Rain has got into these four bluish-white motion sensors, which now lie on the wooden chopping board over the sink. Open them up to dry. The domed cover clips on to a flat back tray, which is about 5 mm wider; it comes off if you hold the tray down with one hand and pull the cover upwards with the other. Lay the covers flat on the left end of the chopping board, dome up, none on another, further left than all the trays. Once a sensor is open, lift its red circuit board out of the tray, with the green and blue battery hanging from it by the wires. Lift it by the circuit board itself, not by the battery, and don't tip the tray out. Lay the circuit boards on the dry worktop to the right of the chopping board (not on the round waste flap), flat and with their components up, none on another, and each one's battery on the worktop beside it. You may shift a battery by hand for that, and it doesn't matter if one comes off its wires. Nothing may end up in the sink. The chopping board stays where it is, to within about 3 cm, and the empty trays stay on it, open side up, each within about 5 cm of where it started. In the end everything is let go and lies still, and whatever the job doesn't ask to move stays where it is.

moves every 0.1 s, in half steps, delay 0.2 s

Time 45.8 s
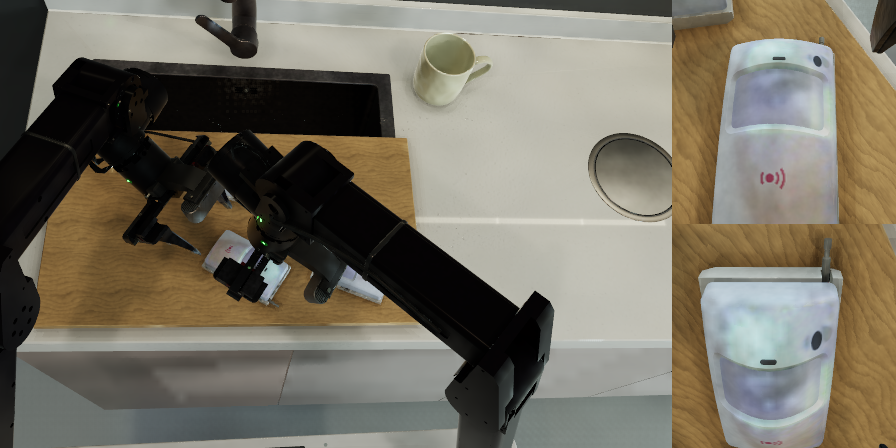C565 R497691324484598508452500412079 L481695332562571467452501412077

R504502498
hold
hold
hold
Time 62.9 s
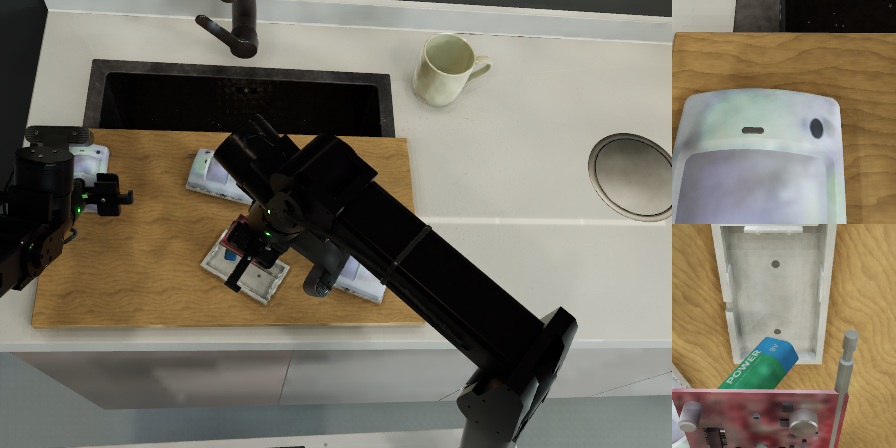C565 R495678325476596514451501413012 L432709356497570571600500504060

R500506498
R498504500
hold
hold
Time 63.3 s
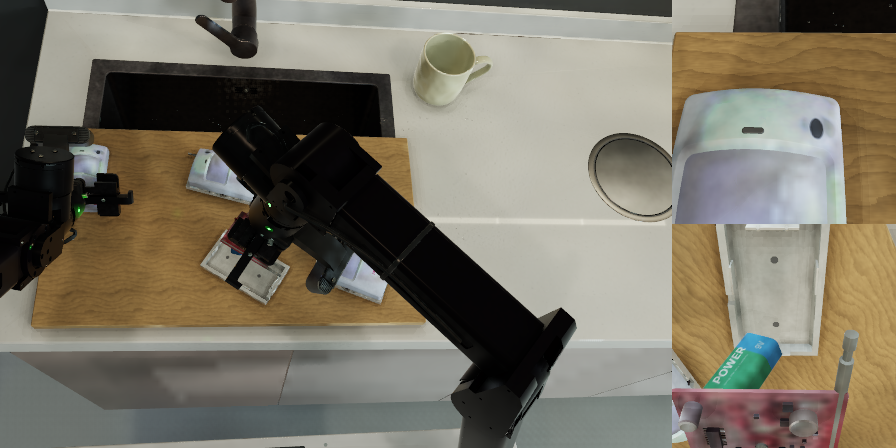C565 R496677324477596513451500413012 L432709356497570571600500504060

hold
hold
hold
hold
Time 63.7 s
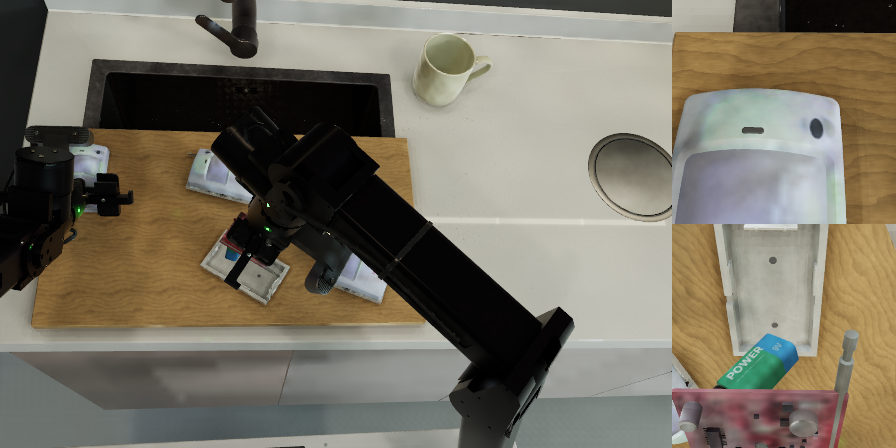C565 R495677324477596513451500413012 L432709356497571571600500504060

hold
hold
hold
hold
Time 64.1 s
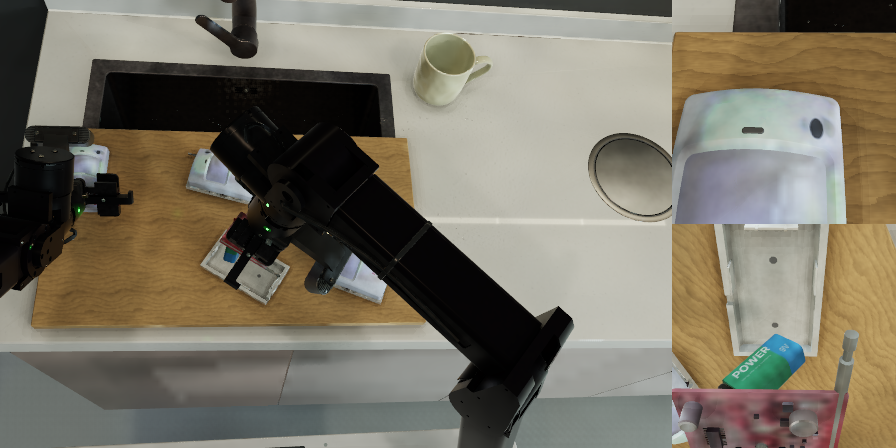C565 R495678324477597513451500413012 L432709356497571571600500504060

hold
hold
hold
hold
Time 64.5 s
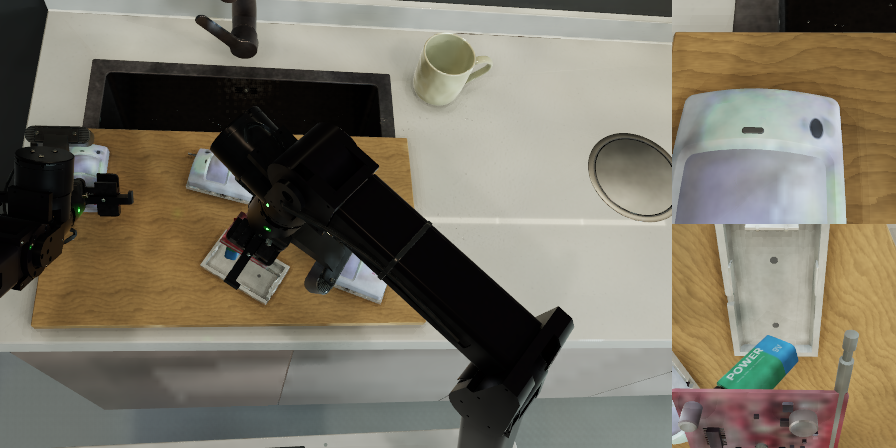C565 R495678324477597513451500413012 L432709356497571571600500504060

hold
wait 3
R514494503 L500500498500500500514
R528490506 L500500498500500500511
R546482507500496500490 L498484502500500500507
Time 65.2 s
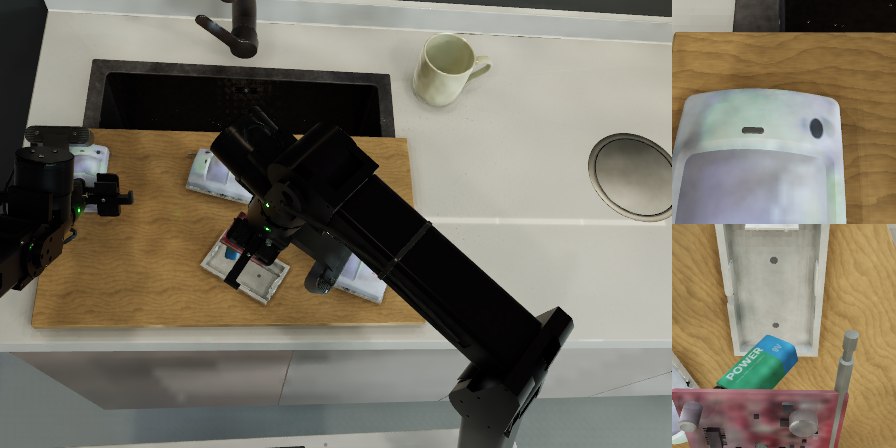C565 R496677324478597513451500413012 L432710356497571570600500504066

R556476508500490500490 L500466506
R566476508498486500490 L504440506
R572480507498482500490 L505416512510500501500
R552488503500484500490 L503428514510500501500
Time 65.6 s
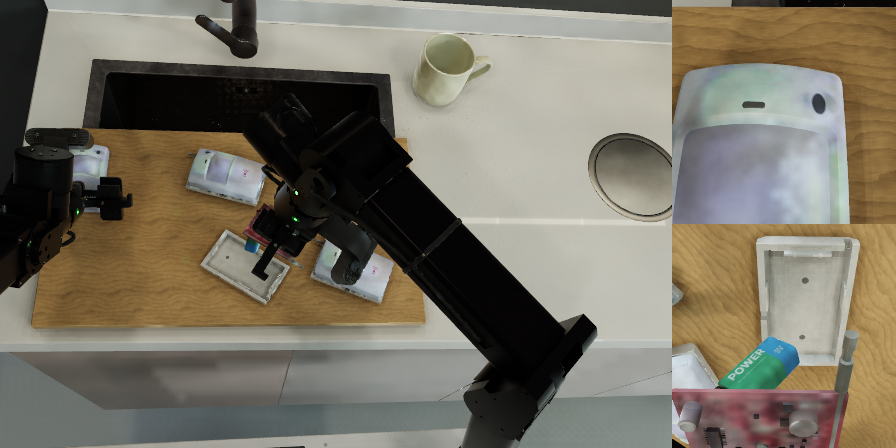C565 R506674327478597513453501412012 L432708354498574567600500503069

R552494503500484502490 L509450513510514501500
R560496506498482502490 L519460513510526501500
R554496507500484500490 L517458517512524501500
R552498503500482500490 L517462519514526501500
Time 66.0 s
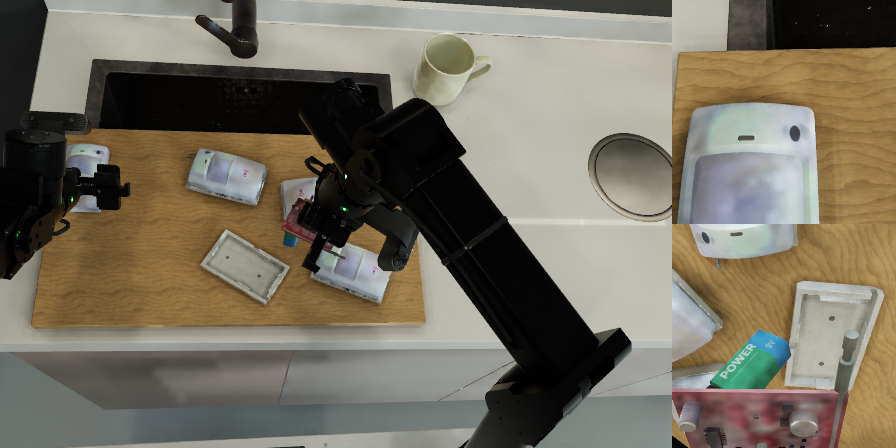C565 R518672329477597510461500408012 L435700355504574568600499495069

R560500504498480502490 L517470517514532501500
R554498505500484502490 L517470517514526501500
R554500503500484500490 L519470519514528501500
R560502506500480502490 L521472521514532499500
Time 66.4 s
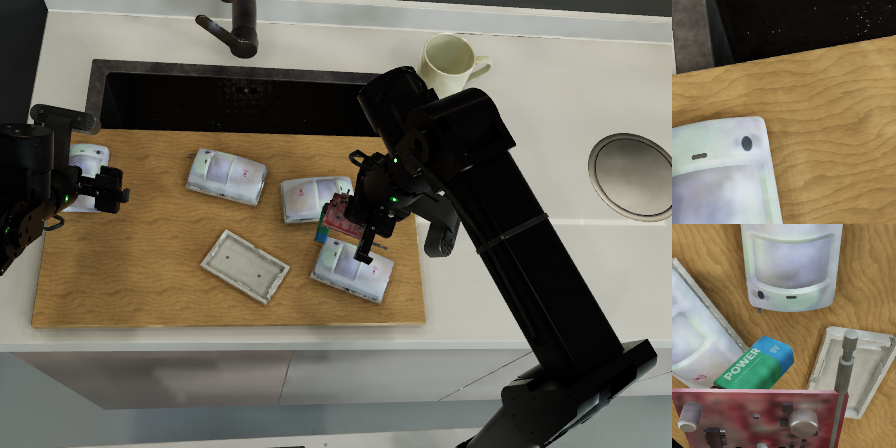C565 R530672331476597508470501405012 L438698355517572567597499476069

R552502505500484500490 L517476519514526499500
R550506503500482502490 L517478517514528501500
R558512504500480502490 L521476519516532501500
R552512505500486502490 L517478519514526501500
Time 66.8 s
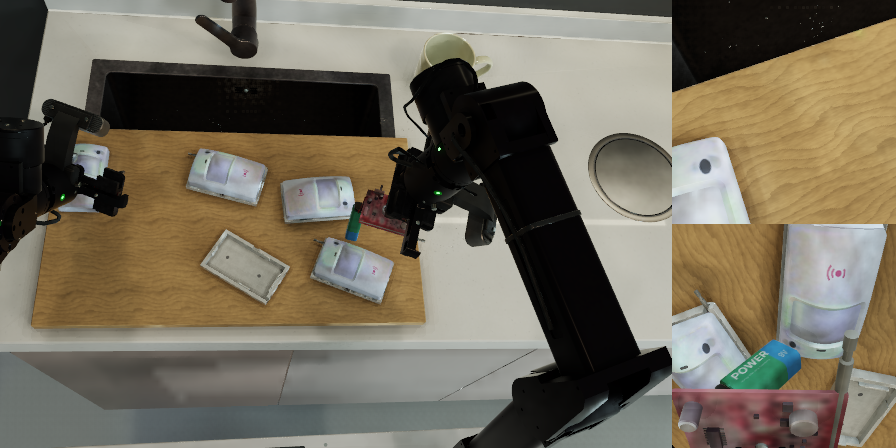C565 R539673333475597506477500403012 L441698356528571565592498462069

R548516505500484502490 L519478517514528501500
R554522505500480502490 L519478517514532501500
R548520505500484502490 L515480515512526501500
R548522507500482502490 L517480515512528501500
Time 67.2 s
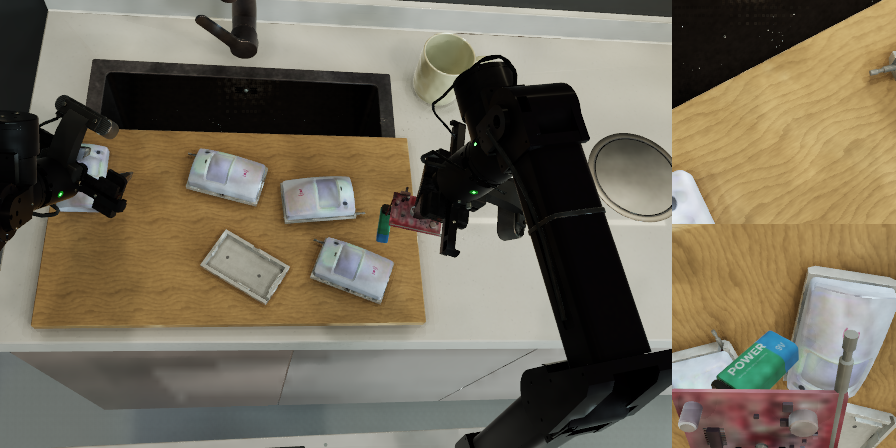C565 R551676335475597504485500401012 L444698357540569560584499445069

R554526509500480502490 L521480515514532501500
R546522509500484502490 L517480513512528499500
R546526509500486502490 L519480513512528499500
R554530509500484502490 L521480513514532501500
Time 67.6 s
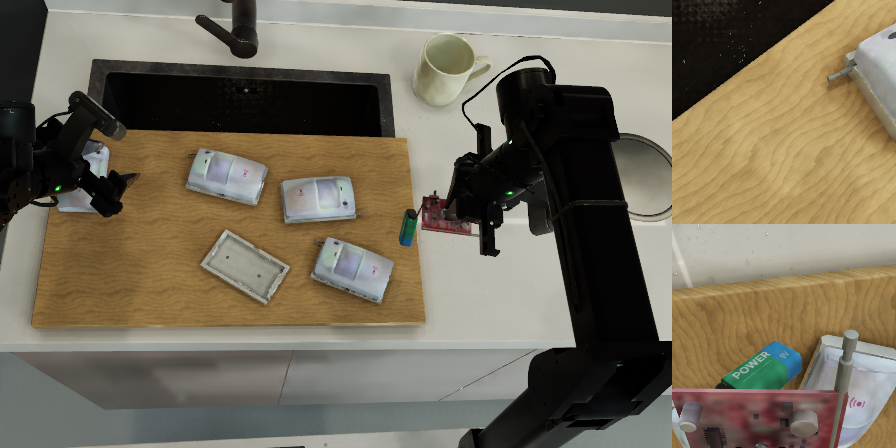C565 R562681337475597501495500400012 L448697358552567553572500430069

R546528507500488502490 L517482511512528501500
R540534505500490502490 L517482511512528499500
R542544503500494502490 L519482513512532499500
R536540504 L517482511512528499500
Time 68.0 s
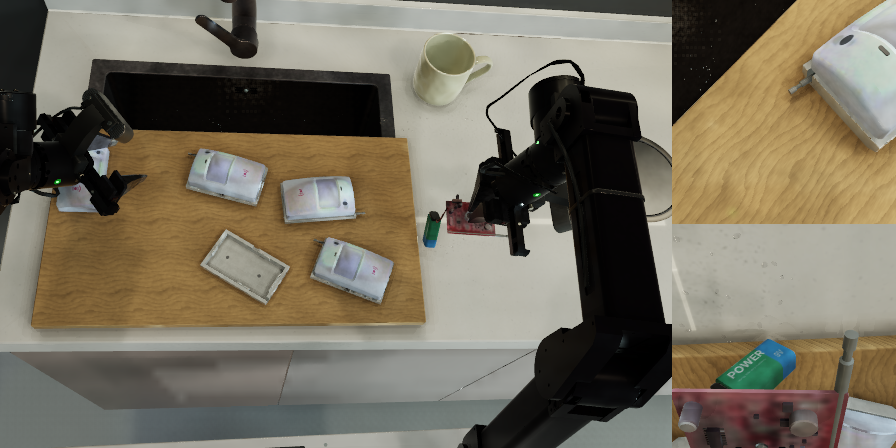C565 R570685338475597500501500400012 L451697359559566546560501420069

R534542504 L517484509512530499500
R540550503 L521482511512534499500
R536544500 L518484507512528499500
R538544502 L520486505512528499500
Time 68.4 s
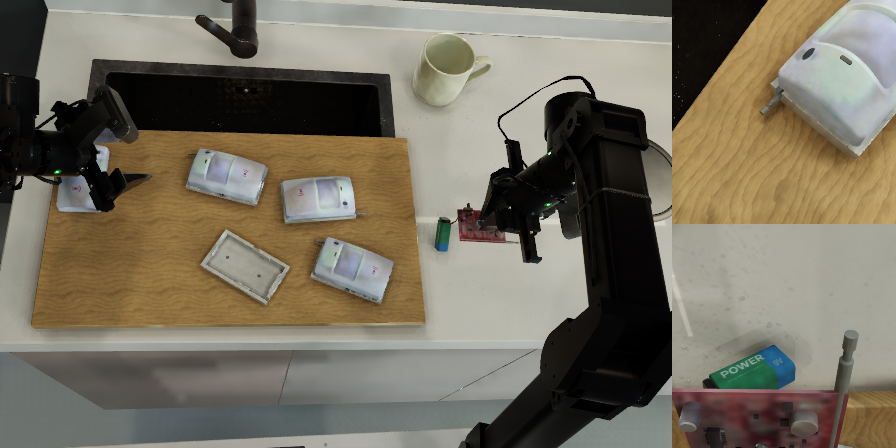C565 R579695338474597499500499400012 L454697360568565534542503409069

R544548503 L523484509512534499500
R536540500 L520484507510528499500
R538534500 L520486503510530497500
R544534501 L524484507512536497500
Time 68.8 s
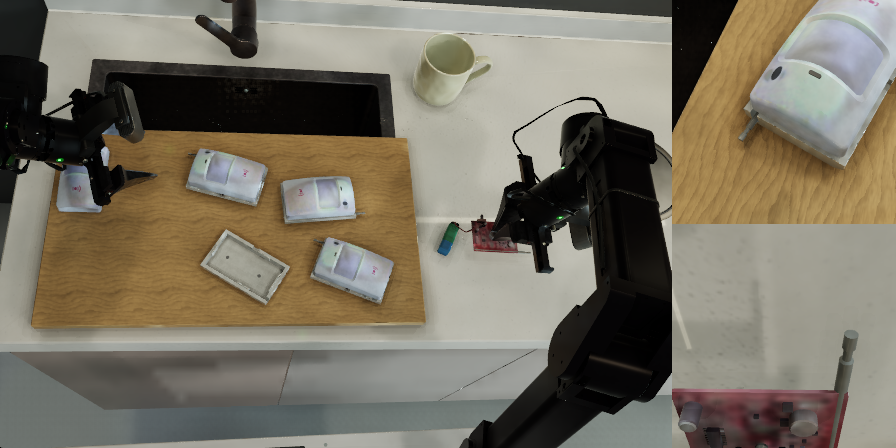C565 R586703338474597499500499400012 L457697361572565524528504404069

R534526500 L518486505510528497500
R528522500 L520488501510530497500
R530520500 L522484505510534497500
R526518500 L518486503510526497500
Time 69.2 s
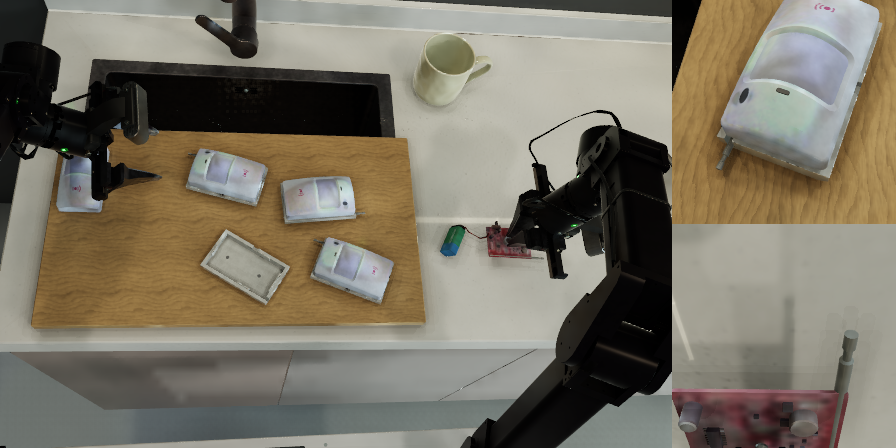C565 R592707339474597499501500400012 L460697362576564512510507401069

R522514499 L520488499508528497500
R518514501 L524484506510530497500
R518514499 L520488501508526497500
R512508499 L520488499506518496500
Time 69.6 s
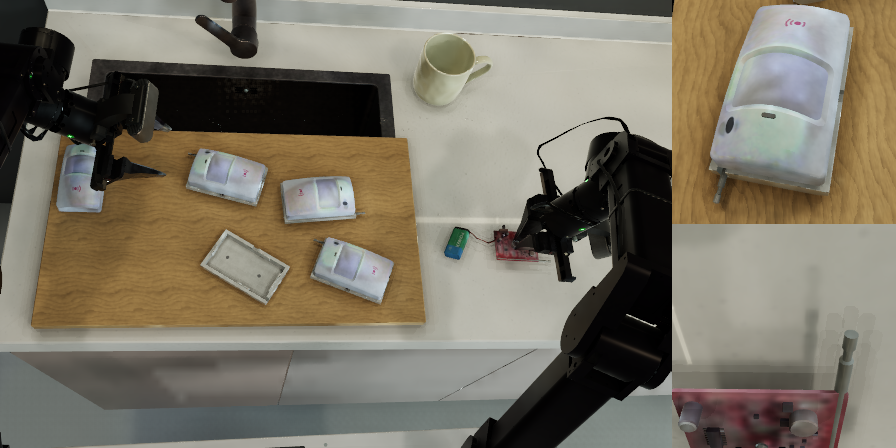C565 R597711339474597499501499400012 L463697363577563500492509401069

R508506499 L518486503506514496500
R506506500 L518488507506512496500
R506506500 L520488505506510496500
R506506498 L520488505506508496500
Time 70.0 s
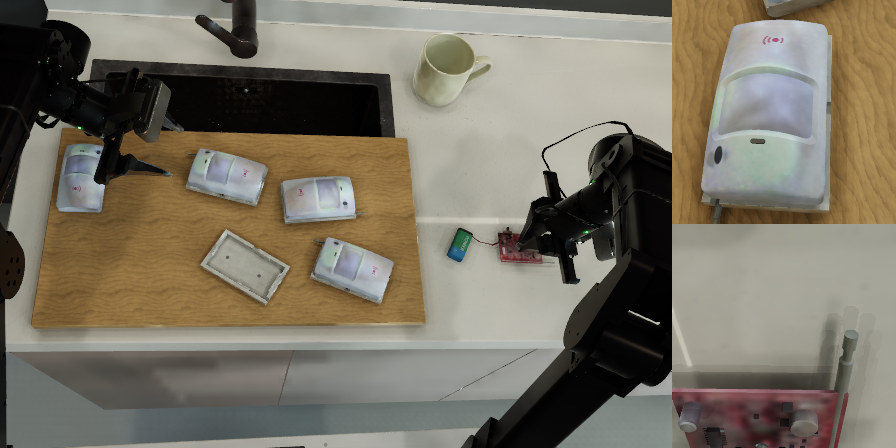C565 R598712339474597499501500400012 L466697363577563493482510402069

R506504498 L516488505506508496500
R504504498 L510488505504506496500
L506490502504502496500
L504488502504500496500
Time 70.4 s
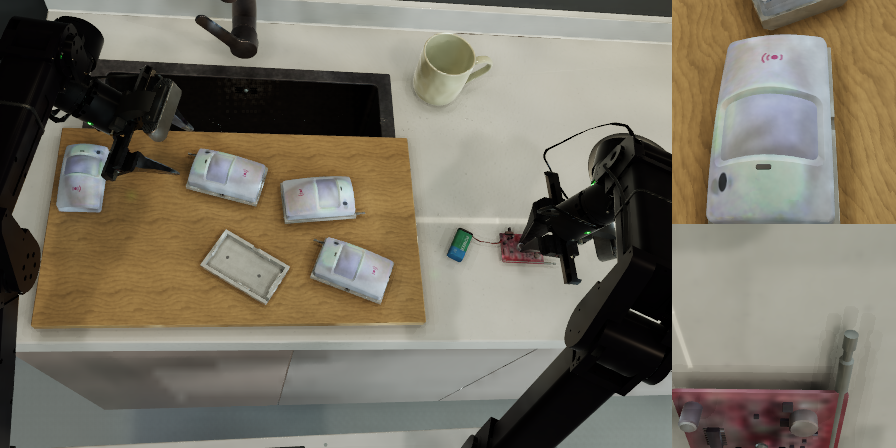C565 R599713339474597499501500400012 L469697363577563489478510403069

L504484506506500496500
L504480506508500497500
L504482506508500497500
L502486504506500496500
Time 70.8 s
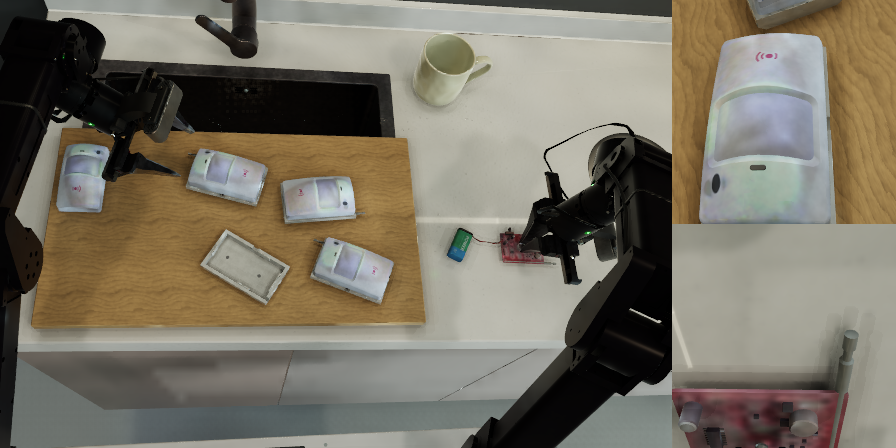C565 R599713339474597500502500400012 L469697363577563489478510403069

L502488502
L502494502
L500498502
hold
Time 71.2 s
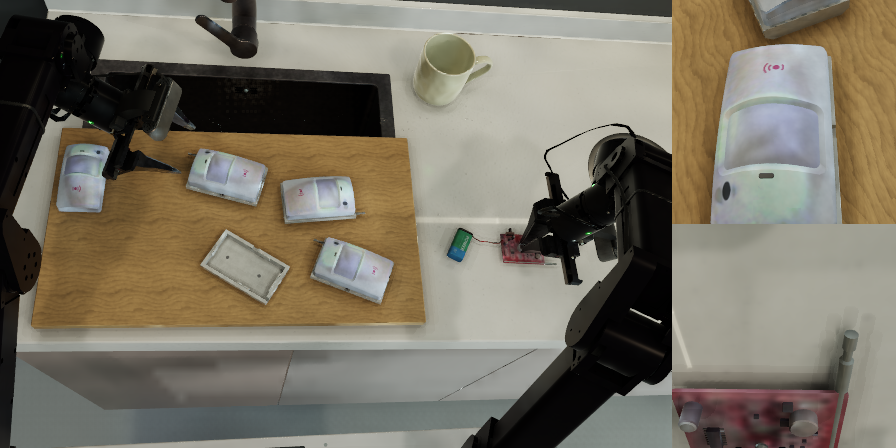C565 R600713339474597499502500400012 L469695364578562491478513403069

hold
hold
R498484500500498498540
R498470500500498498540
R480450503500500500540
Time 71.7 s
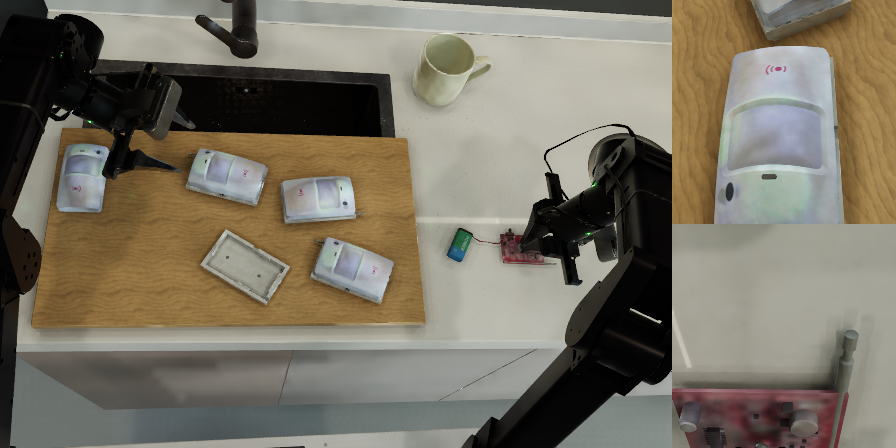C565 R600713339474597499502500400021 L469695364578562491478513403069

R462436504500500500538
R431430508502502500524
R413430513502504500510
R415440513502506502500
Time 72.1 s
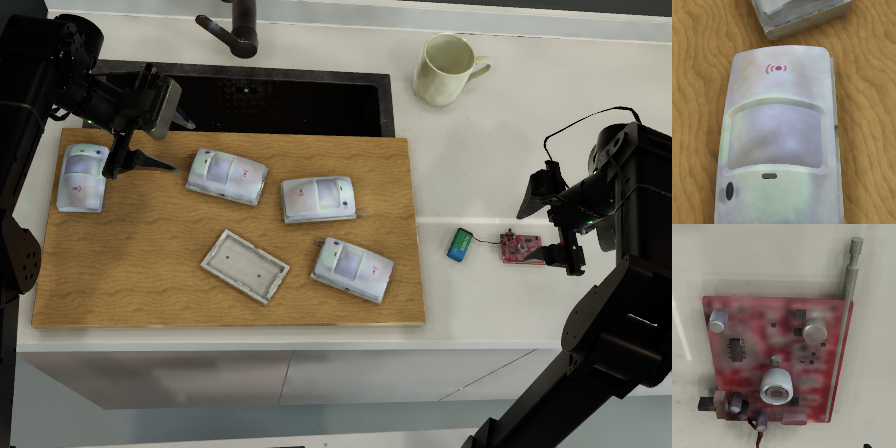C565 R593703340475597500503501400077 L469695364578562491478513403069

R425452511502508502500
R433460510502510502500
R431470512504510502500
R427480511504510504500
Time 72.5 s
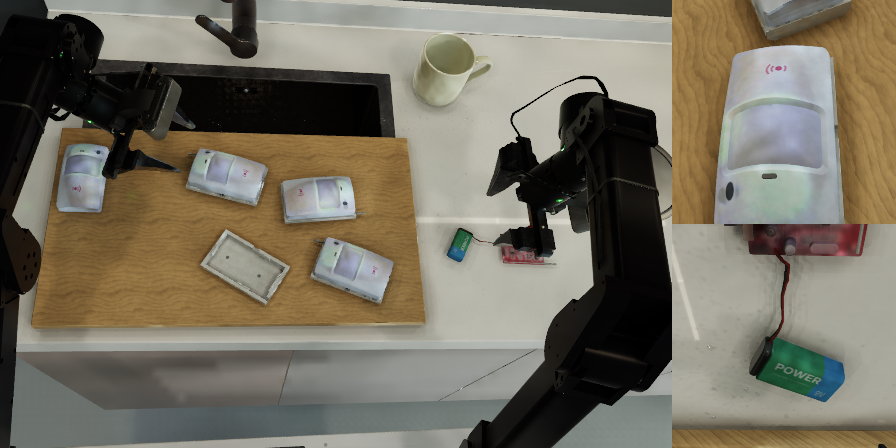C565 R578694343474596502501502400078 L469695364578562491478513403069

R425486515504510504500
R423492517506510502500
R423492517506510502500
R425492517506510502500
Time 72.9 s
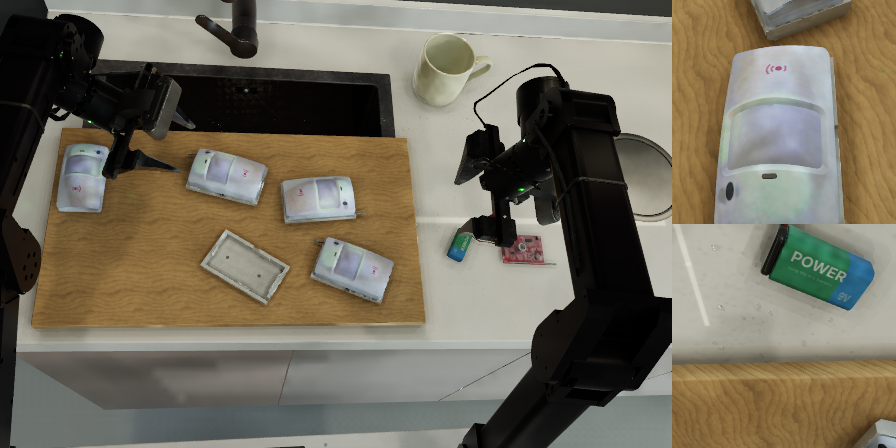C565 R562692346472596504497504400078 L469695364578562491478513403069

R427494517506510502500
R427494517506510502500
R427496519506512502500
R427496519506512502500
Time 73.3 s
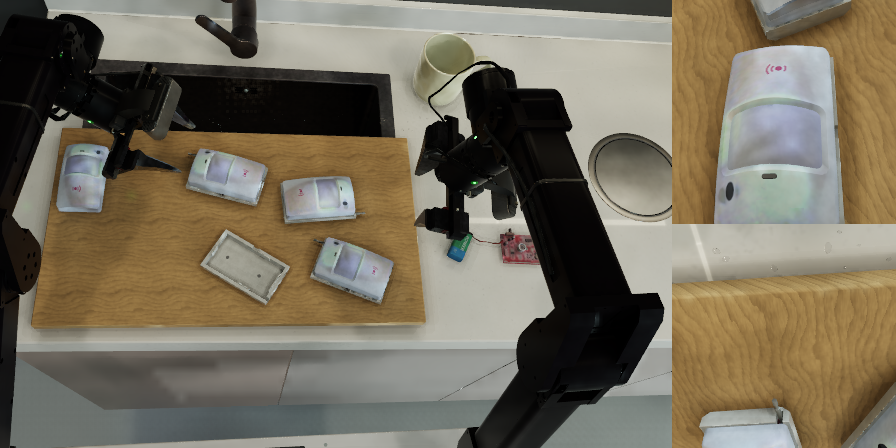C565 R549691348471595508493506400078 L469695364578562491478513403069

R427496521506510502500
R427494521506510502500
R427496521504510500500
R427496519504510500500
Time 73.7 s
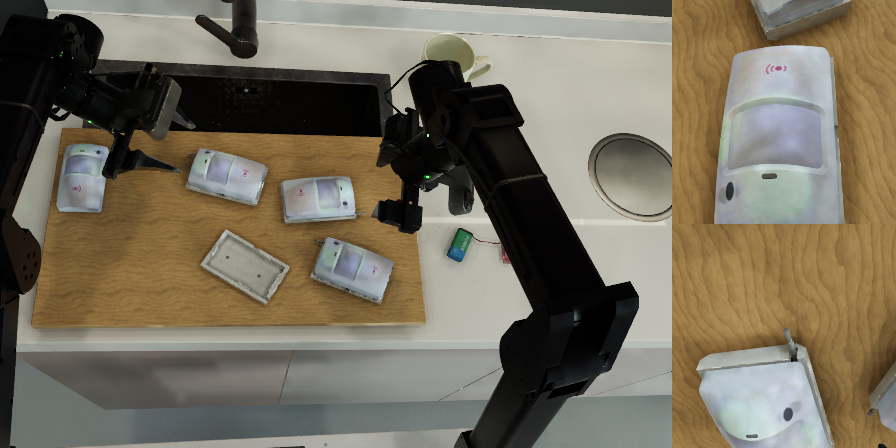C565 R534691350470595511489508401078 L469695364578562491478513403069

R427496519506510502500
R427494519506510502500
R425494521506510502500
R427494519506510502500
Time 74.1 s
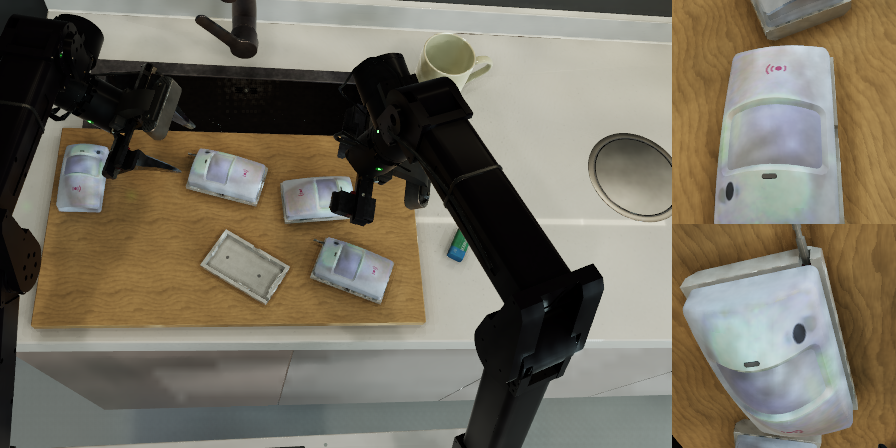C565 R520691353470594514485510402078 L469695364578562491478513403069

R427494517506510502500
R427494519506510502500
R433494518506510502500
R443496512504508502500
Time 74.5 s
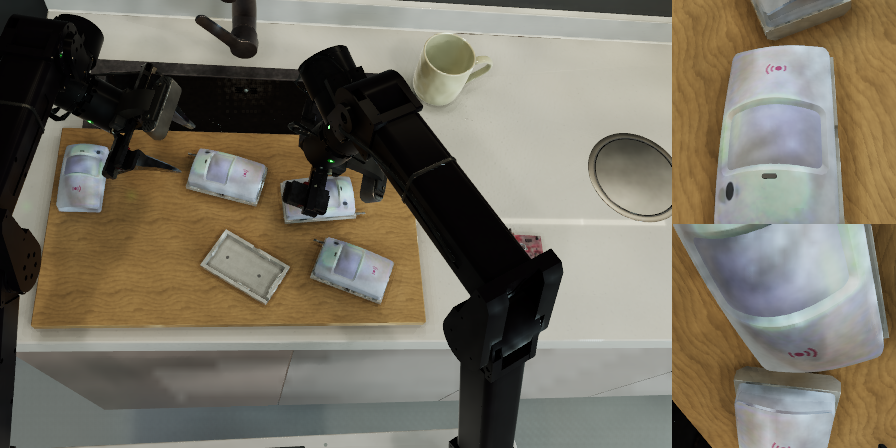C565 R505691356469593518481512403078 L469695364578562491478513403069

R453494511502506500500
R461496510
R472496504
R484496503
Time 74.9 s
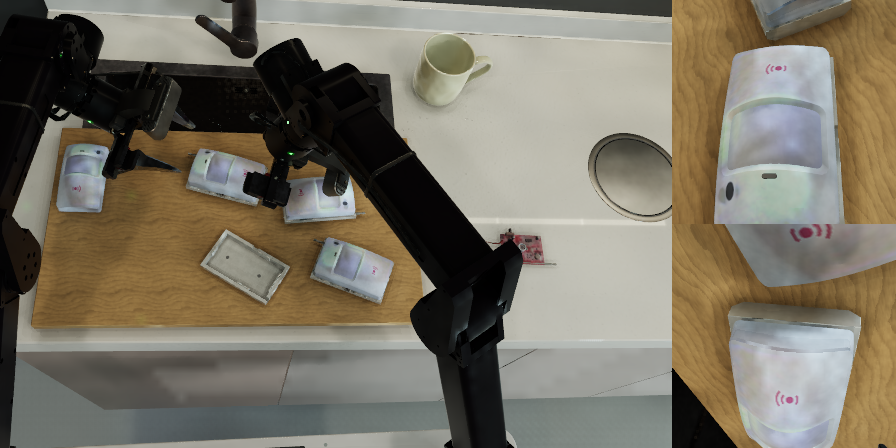C565 R495691359469593520478513403078 L469695364578562491478513403069

R486496503
R486496503
R482496503
R482496503
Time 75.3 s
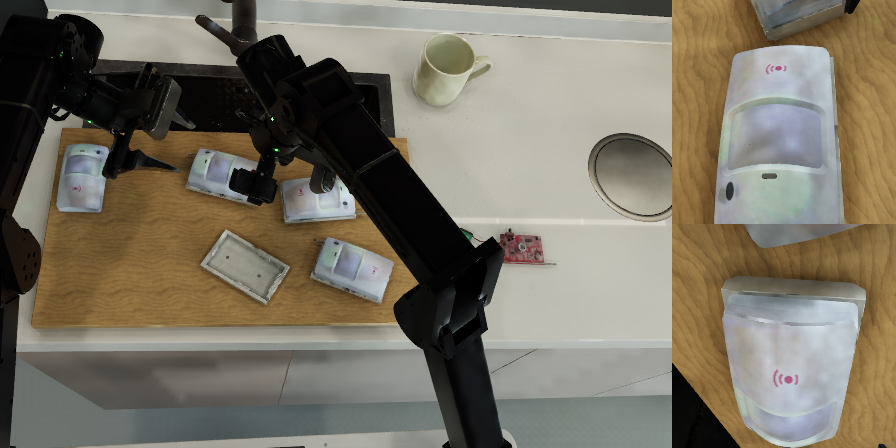C565 R492691359469593520478513403078 L469695364578562491478513403070

R484496503
R486496503502502500500
R490496501
R494496500
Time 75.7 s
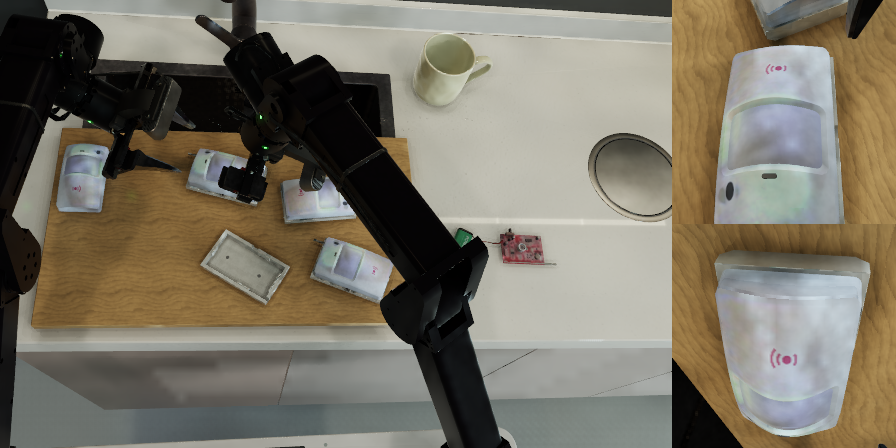C565 R488691360469593520478513403078 L469695364578562491478513403069

R498496500
R498496502
R498494502
R498494502
hold
